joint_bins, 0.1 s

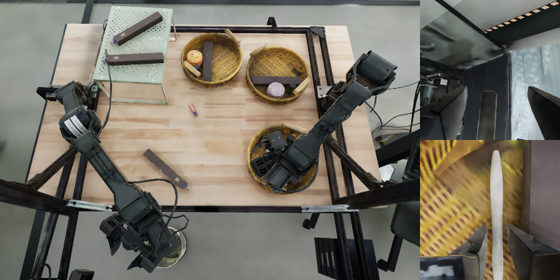R joints 49 112 69 -56 14 116, -202 -228 20, 27 9 -96, 39 -92 2, 18. L joints -52 146 126 -51 52 -115, -514 232 87, -64 49 -60, -60 -80 -2, 55. Camera -438 -11 854, 34 0 -94, 0 -100 0

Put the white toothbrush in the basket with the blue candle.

128 128 128 128 128 129 77 128 128 128 128 128 128 178
